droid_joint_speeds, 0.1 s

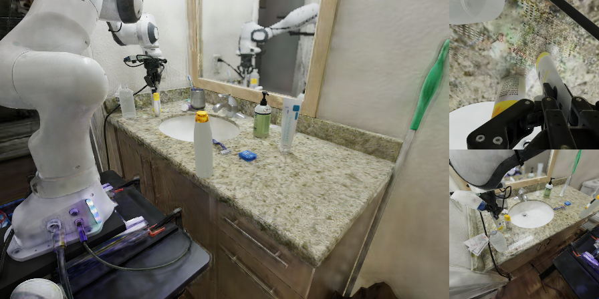R joints 37 43 11 -71 -10 114 107, 536 520 113, -1 -1 -100, 87 50 -1, 13. Camera -85 -583 379, 65 62 -44, 70 -72 2

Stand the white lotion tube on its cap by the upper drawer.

[-0.04, -0.08, 0.01, 0.24, 0.03, -0.31, -0.08, 1.00]
